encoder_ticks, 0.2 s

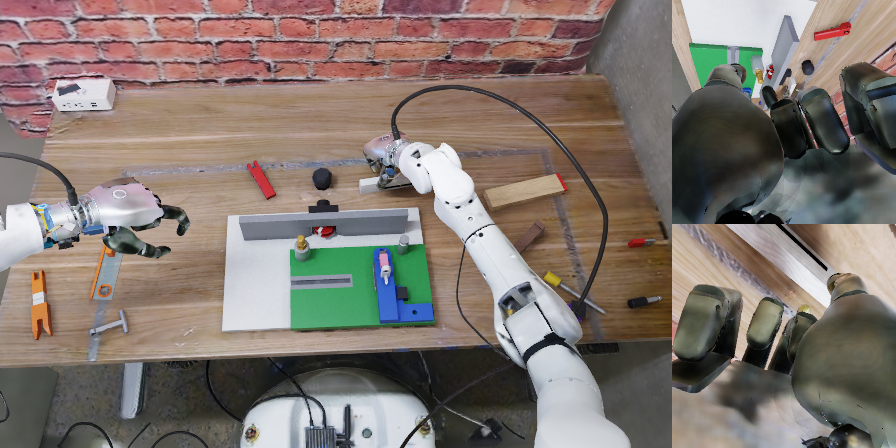R joints -13 -20 -41 -63 -54 0 34, 713 -110 46, -2 26 -97, -99 -14 -1, 30, tips 41 -140 240, 43 -180 240, 32 -140 150, 53 -143 142, 67 -149 120. L joints 56 87 5 -91 0 -54 -22, 455 285 263, -8 -38 -92, 80 -58 17, 27, tips -6 148 237, -6 184 235, 4 149 142, 22 154 132, 41 162 118. Camera 0 22 1123, 48 -2 -88, -5 -100 0
1903,1816,1577,1335,1431,2053,2430,30,41,-140,240,43,-180,240,32,-140,150,53,-143,142,67,-149,120,2680,3032,2104,1018,2054,1439,1798,27,-6,148,237,-6,184,235,4,149,142,22,154,132,41,162,118

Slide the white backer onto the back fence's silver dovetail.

1902,1821,1572,1350,1429,2055,2419,33,41,-140,240,43,-180,240,32,-140,150,53,-143,142,67,-149,120,2680,3032,2104,1018,2054,1439,1798,29,-6,148,237,-6,184,235,4,149,142,22,153,132,41,162,118
